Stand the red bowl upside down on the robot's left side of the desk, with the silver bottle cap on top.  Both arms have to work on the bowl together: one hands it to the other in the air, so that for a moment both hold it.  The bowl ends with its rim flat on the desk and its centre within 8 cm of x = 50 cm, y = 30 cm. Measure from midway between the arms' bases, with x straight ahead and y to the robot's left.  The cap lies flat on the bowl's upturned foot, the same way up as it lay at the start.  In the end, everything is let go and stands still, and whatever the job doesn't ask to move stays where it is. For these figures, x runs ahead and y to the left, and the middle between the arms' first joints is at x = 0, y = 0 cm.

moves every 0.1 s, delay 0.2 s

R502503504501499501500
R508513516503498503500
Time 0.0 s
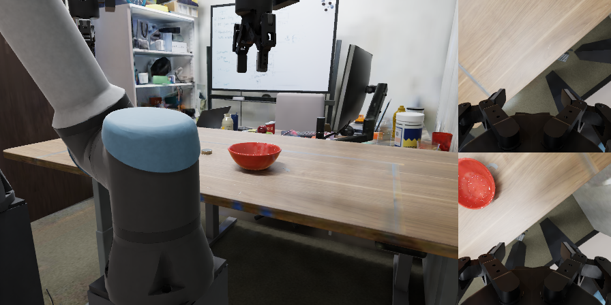C515 R510504423497600495539497408085 L403497483501600503534502406085

R517527533507496505500
R524542548511494507500
R528553556514492509500
R529561559516491510500
R527565557517491510500
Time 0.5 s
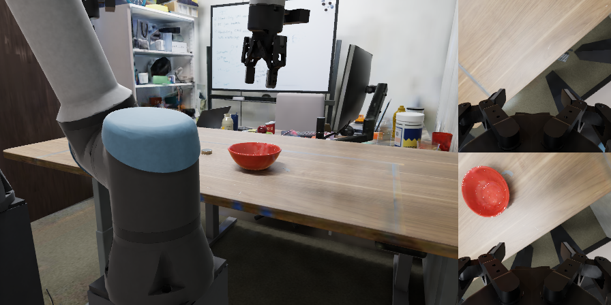C515 R518516439489599508545512412085 L403497483501600503534502406085

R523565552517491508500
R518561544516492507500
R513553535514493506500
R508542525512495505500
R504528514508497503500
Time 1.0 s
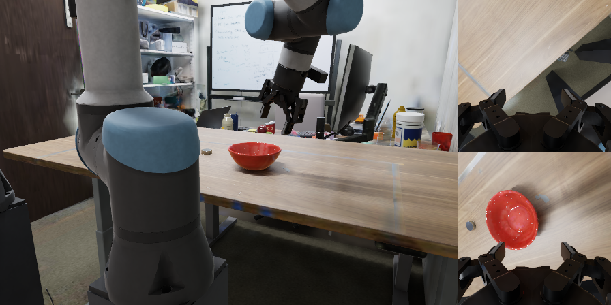C515 R529545463474591532554541426085 L403497483502600503534502406085

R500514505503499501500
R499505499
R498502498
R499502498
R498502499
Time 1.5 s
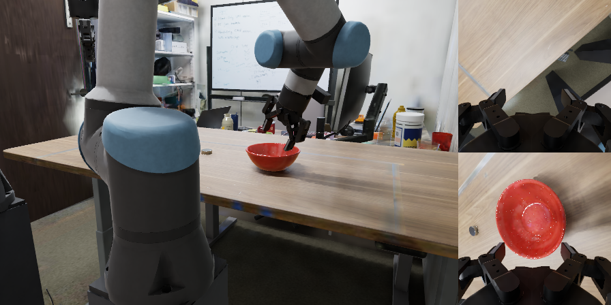C515 R530549466473589536555545430085 L403497483502600503534502406085

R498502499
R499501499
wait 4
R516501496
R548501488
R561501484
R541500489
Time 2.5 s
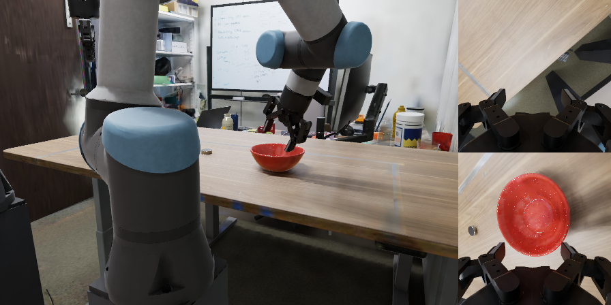C515 R539550463472589536554545429085 L403497483502600503534502406085

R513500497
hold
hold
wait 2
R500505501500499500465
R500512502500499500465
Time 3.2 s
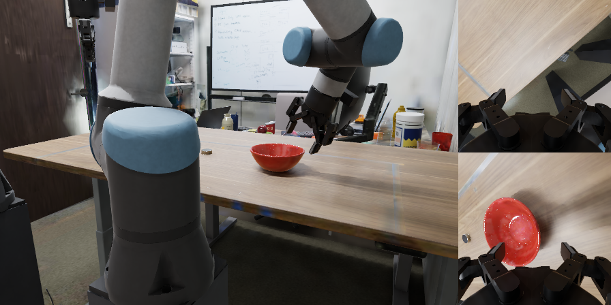C515 R546550461472589536554545429085 L403497483502600503534502406085

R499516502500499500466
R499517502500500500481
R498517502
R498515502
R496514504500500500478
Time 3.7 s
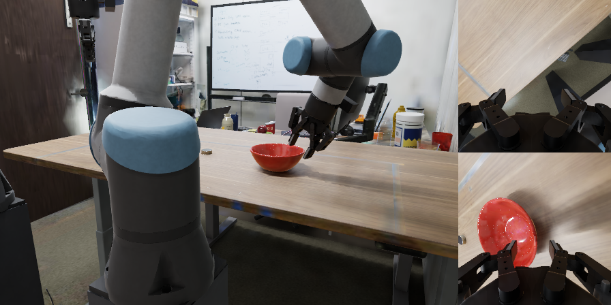C515 R546557462472589536555545430050 L403497483502600503534502406085

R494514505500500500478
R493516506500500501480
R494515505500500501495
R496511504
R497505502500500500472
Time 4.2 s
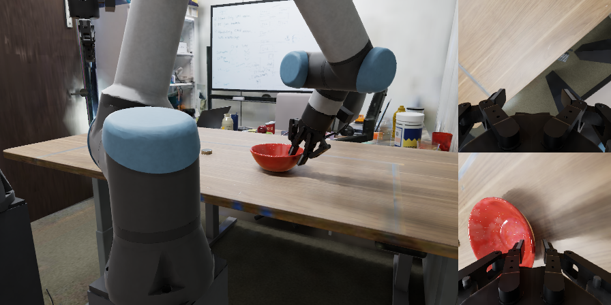C515 R545563464472589536555545430028 L403497483502600503534502406085

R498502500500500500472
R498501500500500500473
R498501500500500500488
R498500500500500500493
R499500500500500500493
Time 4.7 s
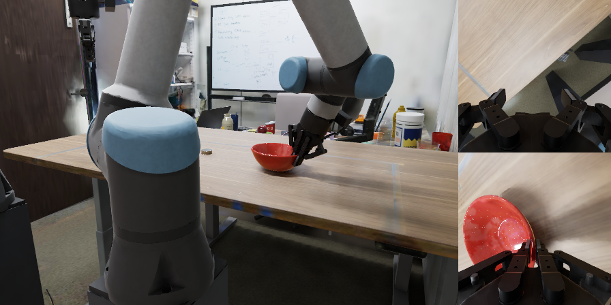C515 R544564465472589536555545430007 L403497483502600503534502406085

R499500500500500500493
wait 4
R494479506
R489458512
R491463511
R497483505
hold
hold
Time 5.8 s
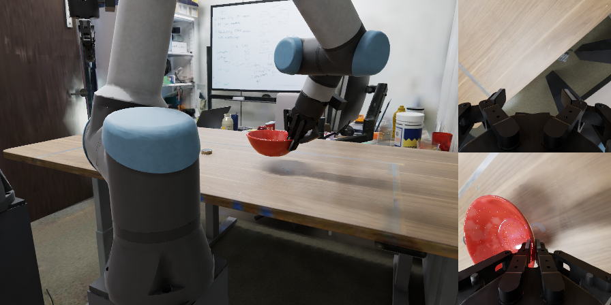C515 R541554468472589536555545430007 L403497483502600503534502406085

hold
R501499501
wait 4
R494497504502499502493
R475492512506496505493
R449483523511493510493
R426474531516490515493
R412466534518489519493
R407460531520489520493
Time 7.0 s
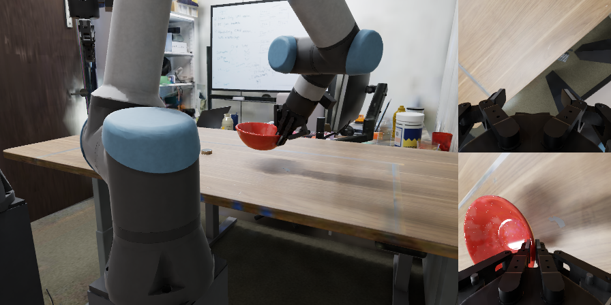C515 R522546476457578545553563443007 L403497483502600503534502406085

R409457525519491520493
R421458518517493518493
R438465512513495515493
R461478506509496509493
R482491501504498504493
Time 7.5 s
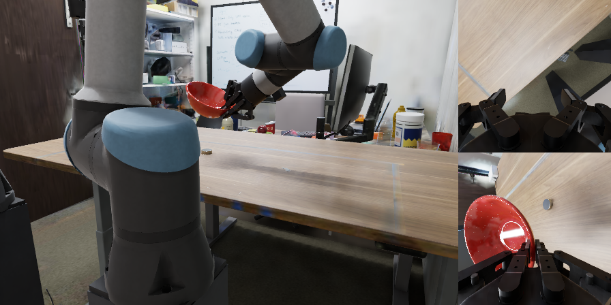C515 R488528486433549556538587469007 L403497483502600503534502406085

R494499499
R498501499
R498502499
R499501499
R499501499
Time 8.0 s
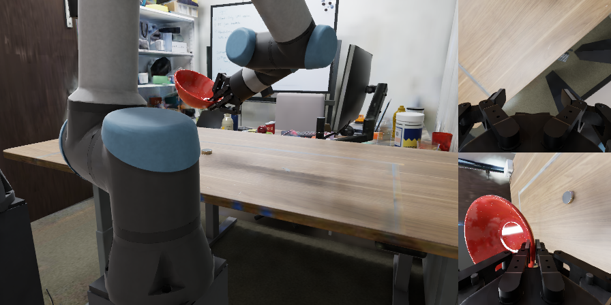C515 R485527487432546556536589471007 L403497483502600503534502406085

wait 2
L504499502500499500500
L516495508500495501500
L533490517501490503500
L551486525502486504500
L566486529503483504500
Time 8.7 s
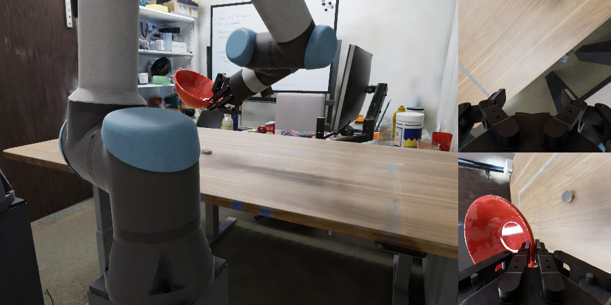C515 R485527487432546556536589471007 L408496485500600503539503408085

L578489530504481504500
L585494529504480504500
L588500525505480504500
L585505520505481504500
L575509514505483503500
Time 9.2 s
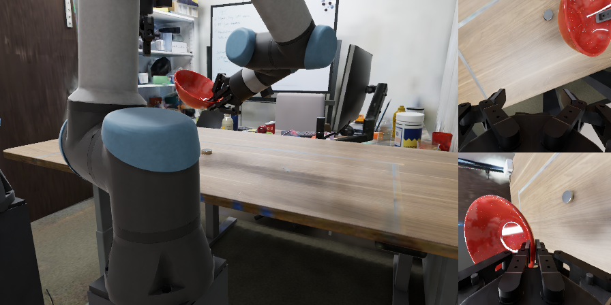C515 R485527487432546556536589471007 L446493499491599508566512426085

L560509509504487502500
L538506505503492501500
L518502502502497500500
L505500500
hold
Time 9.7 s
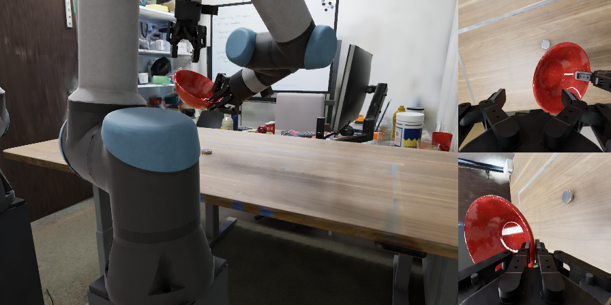C515 R485527487432546556536589471007 L465496502487599511576517437085

hold
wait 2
L500510502500499500500
L497531506499499501500
L494540507
L495527505
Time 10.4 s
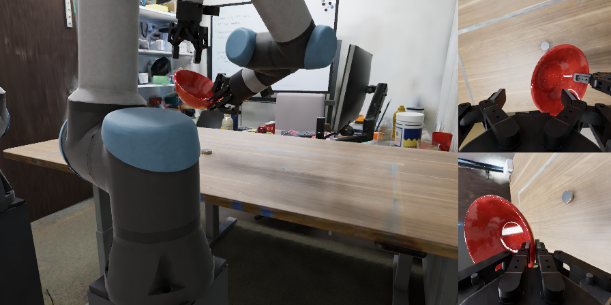C515 R485527487432546556536589471007 L465501503487599511576517438085

L498509502
L499502501
L499502501
L499502501
hold
L499501500499500500465
L499501500499500500465
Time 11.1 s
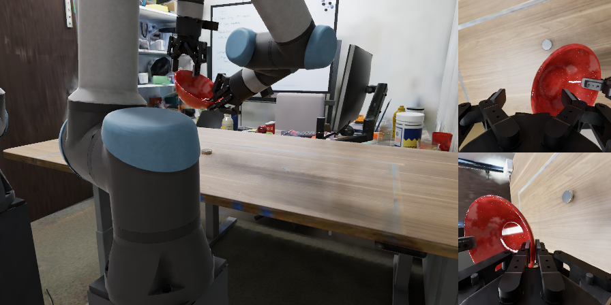C515 R485527487432546556536589471007 L464506504486599510576517438085

L500501500500500500460
L500500500500500500460
L500500500500500500464
L500500500500500500476
L501500500500500500483
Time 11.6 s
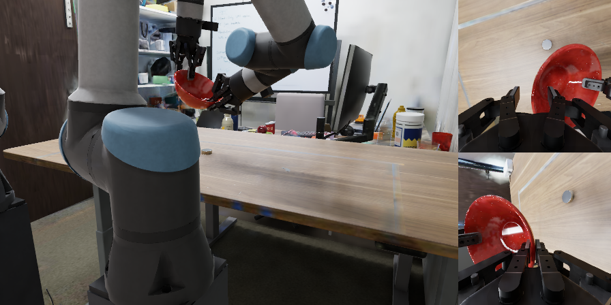C515 R485527487432546556536589471007 L464506504486599510576517438025

L500500500500500500494
L500501500500500500491
hold
L500500500500500500491
L500500500500500500495
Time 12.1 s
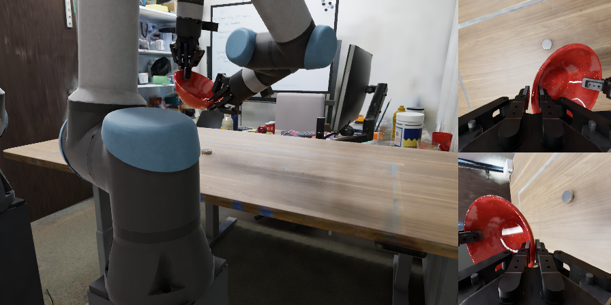C515 R485527487432546556536589471007 L464506504486599510576517438011

L500501500500500500490
L500500500500500500493
L500500500500500500493
L500500500500500500493
hold
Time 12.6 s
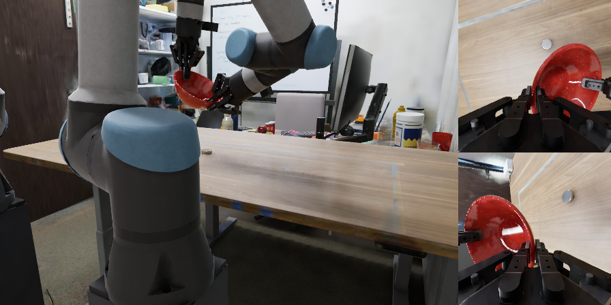C515 R485527487431546556536589471007 L464506504486599509576517438007

hold
R500500500500500500540
R500500499500500500540
R501500499500500500540
R501499499500500500540
R505495497500500500540
R508491494500500500540
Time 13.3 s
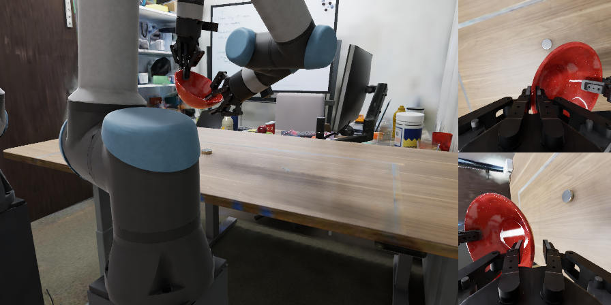C515 R485527486431546556536589471049 L464506504486599509576517438006

R519478486500500500530
R527469480500500500518
R536458473501500499506
R538456471
R540454470
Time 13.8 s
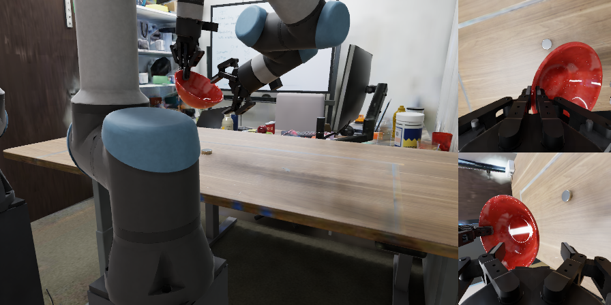C515 R495515478431546556535589470085 L464506504486599509576517438006

R539455470
R526471481
R511487492
R501499500
hold
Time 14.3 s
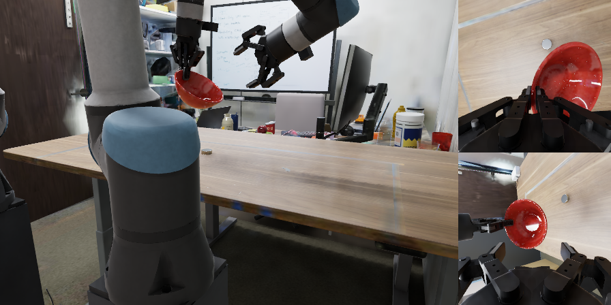C515 R506502469431546556536589471085 L464506504486599509576517438006

hold
L497503501500499501494
L490510502501496505494
L478520505503492511494
L465530507505489518494
L454536508507487523494
L445538509509486528494
L438535510513486531494
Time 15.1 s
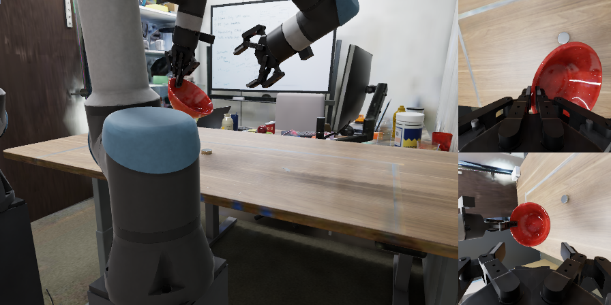C515 R506502469431546556536589471085 L453515506467594512579535449006

L434531512516488534494
L434524513519491535494
L436517516520495535494
L442510518521500534494
L449505520521505533494
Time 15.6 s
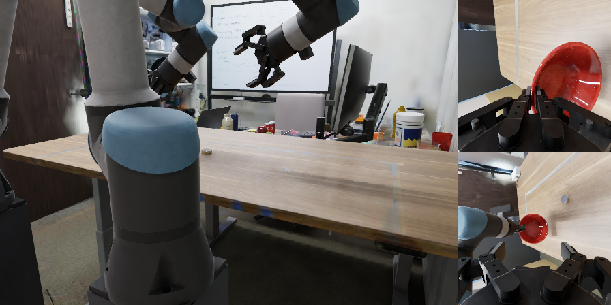C515 R506502469431546556536589471085 L425528512423559523555580477006

L458502521521510531494
L468502522518514527494
L477503522515517523494
L485505521511519519494
L491508519508519516494
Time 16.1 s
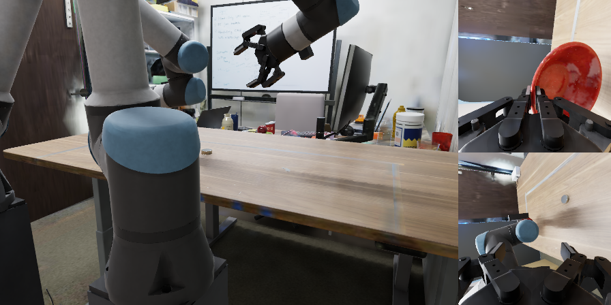C515 R506502469431546556536589471085 L406530523414506550509600502006

L496510517505518513494
L498512514503516510494
L499512511501514507494
L500511507500510505494
L501507504499506503494
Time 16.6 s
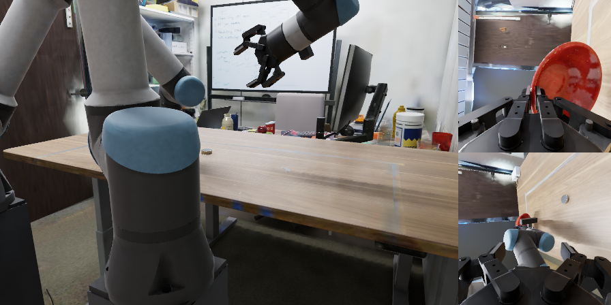C515 R506502469431546556536589471085 L404534530429489569494599509006

L500503501500503502494
hold
hold
hold
hold
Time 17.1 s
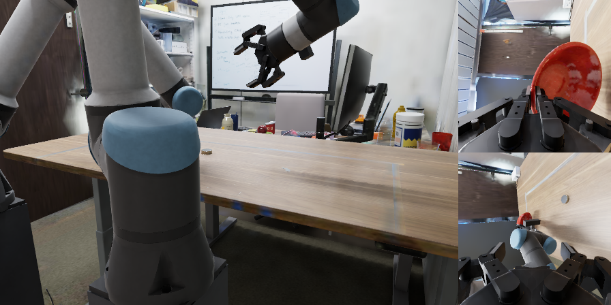C515 R506502469431546556536589471085 L404535531433488573492599510006

L500501500
L500502500
L500503500
L500503500
L500503500
L500503500
L500503500
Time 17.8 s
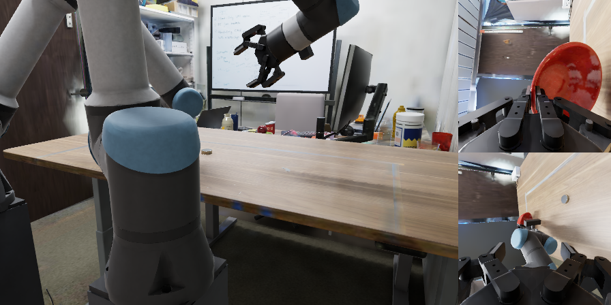C515 R506502469431546556536589471085 L404536531433487573492599509006

L500503500
L500503500
L500503500
L500504500
L500504500
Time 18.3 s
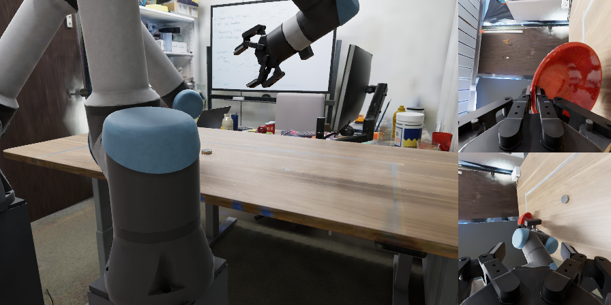C515 R506502469431546556536589471085 L404537531433487573492599509006

L500504499
L500503499
L500500500
L500500500
hold
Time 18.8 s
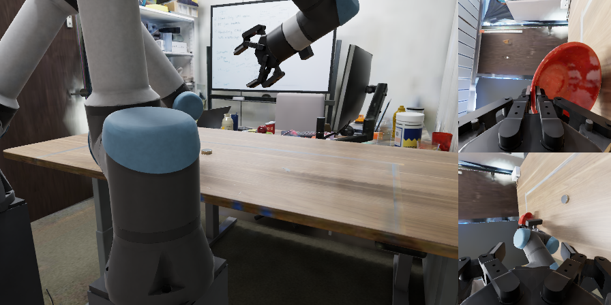C515 R506502469431546556536589471085 L404538531433487573492599509006

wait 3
L503500497
L506500494
L509501490498500498514
L510502489497500496505
L511504488495500495510
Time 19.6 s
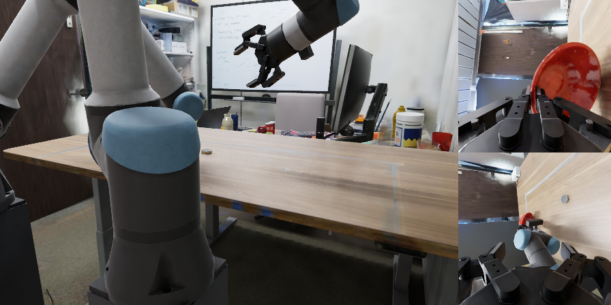C515 R506502469431546556536589471085 L406539529433488573492599509007

L511505489494500494500
L507503493495500496500
L506504493494500495507
L507506492493500494507
L506505492494500494507
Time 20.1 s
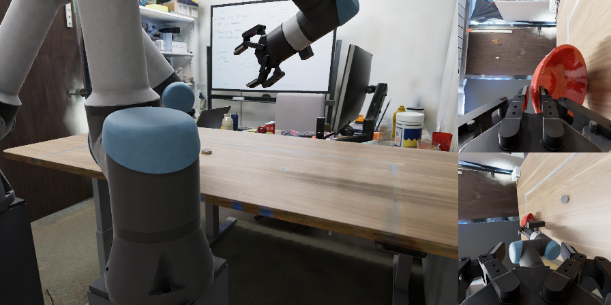C515 R506502469431546556536589471085 L410541525432498574499600501017

L506506493494500493510
L506508493493500492510
L505507494493500493509
L504508495492500493511
L504511495491500492511
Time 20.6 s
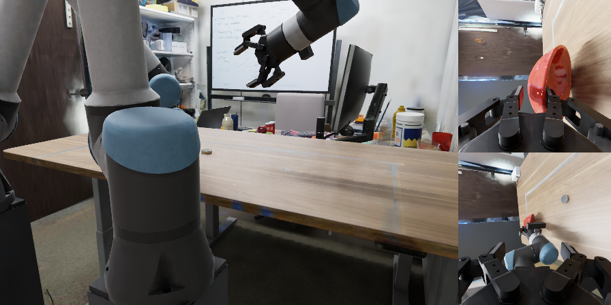C515 R506502469431546556536589471085 L413545522433515573510599490033

L504509495492500493511
L503510496492500493515
L502512497491500492513
L502510498493500493513
L500510500493499493517
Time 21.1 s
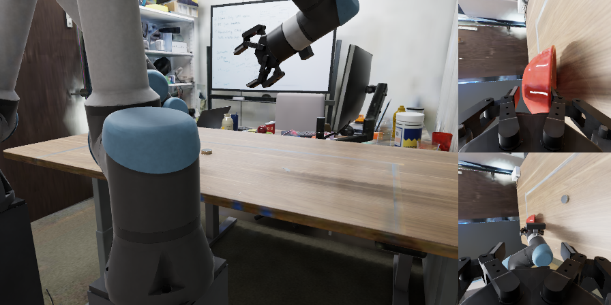C515 R506502469431546556536589471085 L414550520436532570521595477055

L499512501493499493515
L499513501492500493515
L499512500493500493516
L499513500493500493513
L499514500493499493513
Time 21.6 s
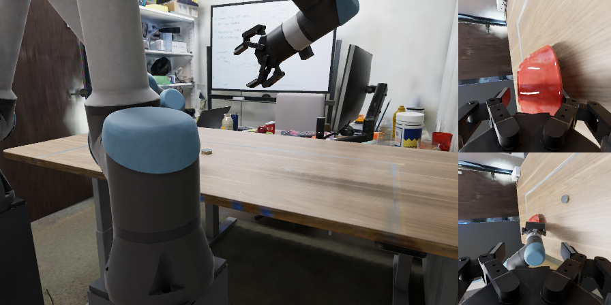C515 R506502469431546556536589471085 L415556520440545566531589467072

L503508496496500496500
L507503492
L508500490
L509499489
L510499489
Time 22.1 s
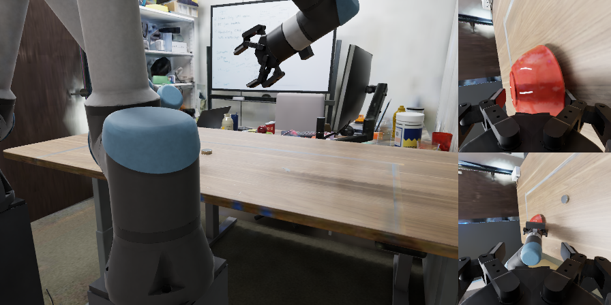C515 R506502469431546556536589471085 L417559518443553563536585461085

L511498490
L512476490494499494500
L513455488488500488500
L510460491489500489500
L505482496496500495500
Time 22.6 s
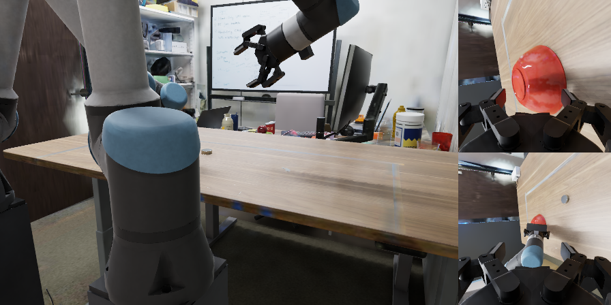C515 R506502469431546556536589471085 L421551512447562558542578454085

L501498501
L501498501
L501498501
hold
hold
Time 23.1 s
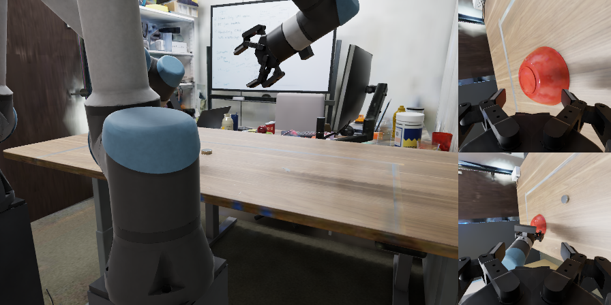C515 R506502469431546556536589471085 L422548512448564556544577453085

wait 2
L503501500498499499500
L513507500493498496500
L529515500487496492500
L545521501481495488500
L560524502478495484500
L571524506475496480500
L580522510475498477500
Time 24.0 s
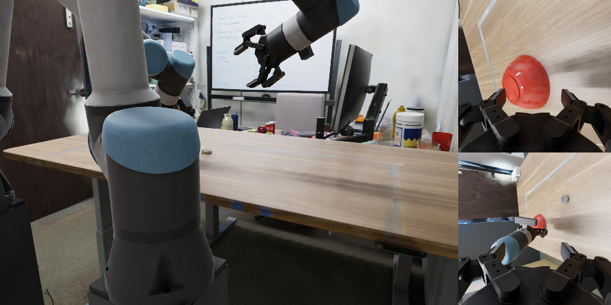C515 R506502469431546556536589471085 L440555512458584535559554440085

L582517515476501476500
L578511517480503476500
L568506518484504478500
L553502516488503482500
L534501511493502489500
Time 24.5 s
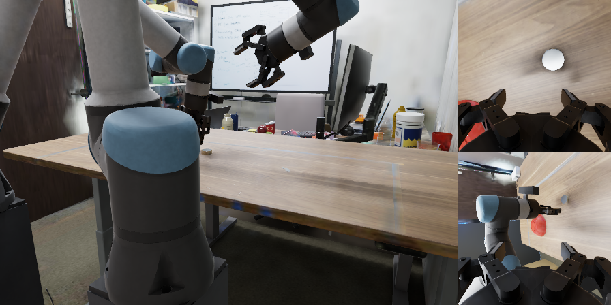C515 R506502469431546556536589471085 L474560519493600505569508428085

L515502505497501495500
L503503501
L499503500
L499503500
L499503499
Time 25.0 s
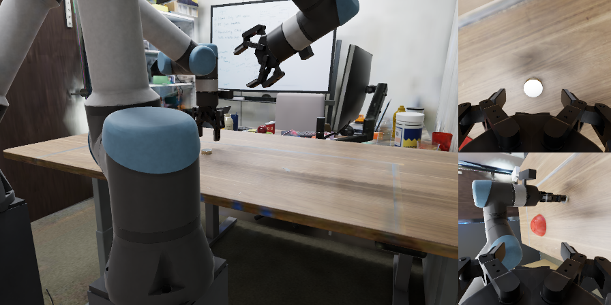C515 R506502469431546556536589471085 L481560521500600500568500427085

L499502499
hold
hold
hold
L499507500499500500481
L499512499499500500481
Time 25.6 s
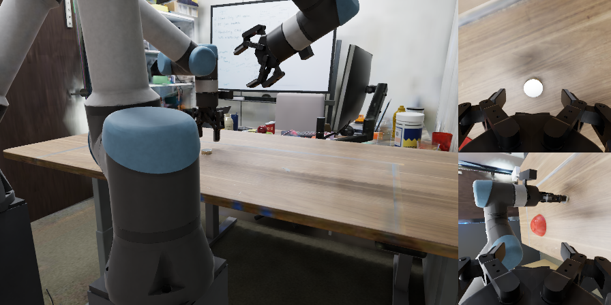C515 R506502469431546556536589471085 L480560521500600500568500427085

L498517499499500500482
L498514499
L499515499500500500492
L500515500500500500492
L500515500500500501492
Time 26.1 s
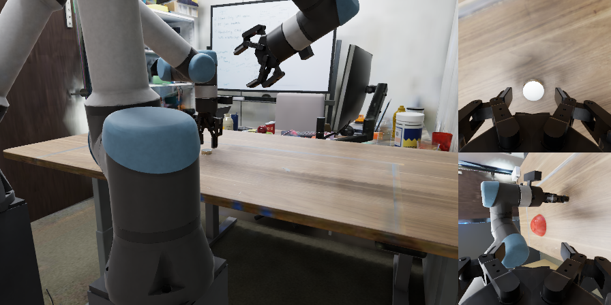C515 R506502469431546556536589471085 L480566521500600499568499427065

L500509499500500501492
L499504499500500500492
L500501499500500500460
L500500500500500500460
L501500500500500500460
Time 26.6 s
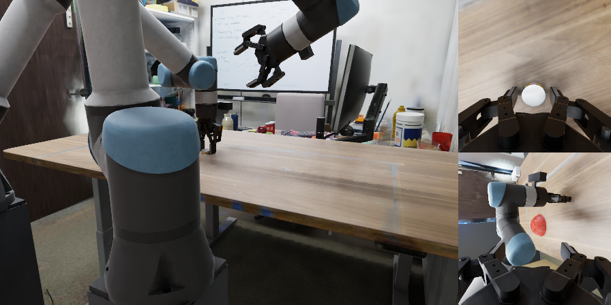C515 R506502469431546556536589471085 L480570521500600499568499427049

L501500500500500500464
L501500500500500500465
L500500500500500500465
hold
hold
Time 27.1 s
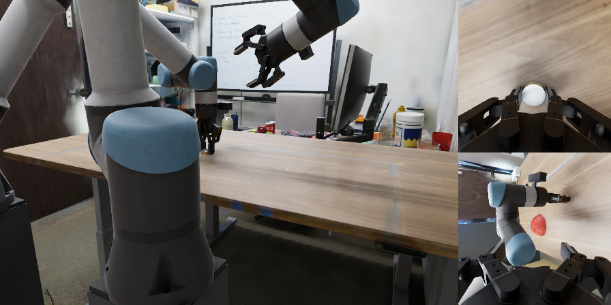C515 R506502469431546556536589471085 L479569521500600499568499427035

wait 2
L492478500
L483456501
L468442502
L460446503
L470467502
L487485501
L498499500
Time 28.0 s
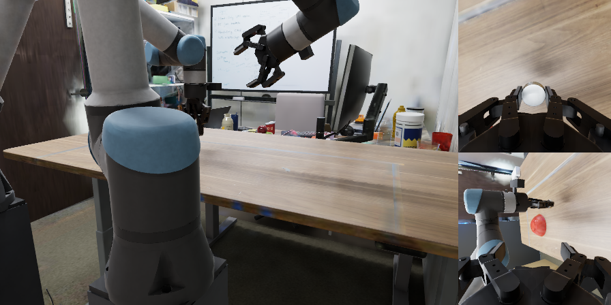C515 R506502469431546556536589471085 L468550522500600499568499427035

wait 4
L483498505
L440498514
L388498518
L357500512
L363501500
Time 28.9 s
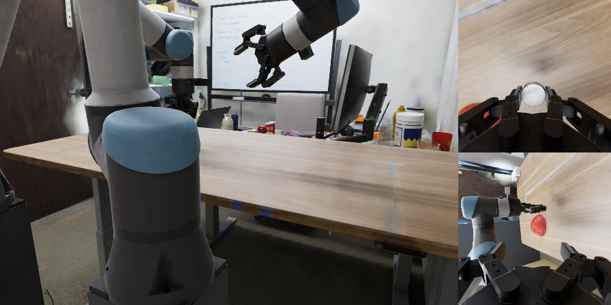C515 R506502469431546556536589471085 L449550525500600499568499427035

L403502494
L454501496
L489500499
hold
hold
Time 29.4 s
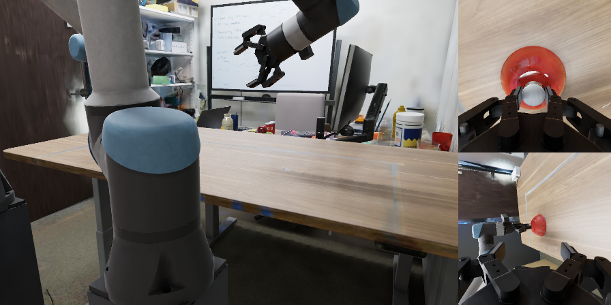C515 R506502469431546556536589471085 L410550525500600499568499427035

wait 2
L501506501501500500490
L501512501
L501514501
L500510500
L500508499
L500506499
